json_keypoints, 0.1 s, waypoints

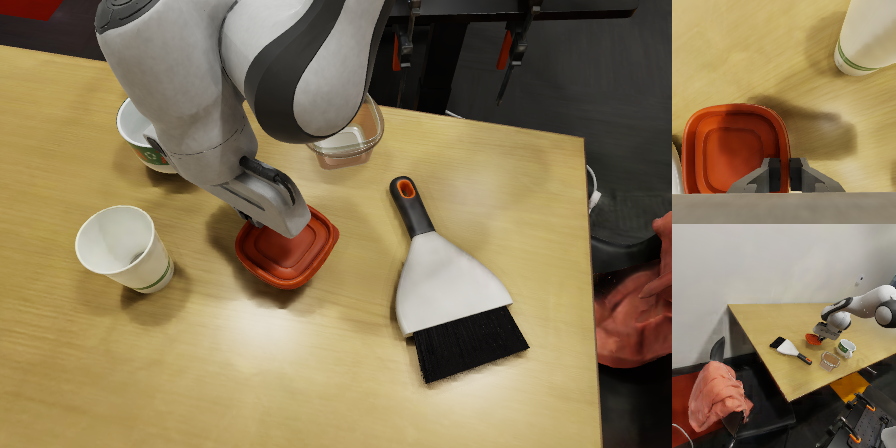R 591 -359 70, 13 15 -98, -59 -78 -20, 7. Camera 862 -252 552, -47 0 -89, 2 100 -1
{"arm": {"points": [576.1, -376.8, 187.6, 599.4, -347.9, 72.6, 583.2, -369.3, 67.2]}}

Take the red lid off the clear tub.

{"arm": {"points": [580.7, -380.1, 156.3, 603.2, -354.0, 40.9, 591.1, -369.4, 36.8]}}
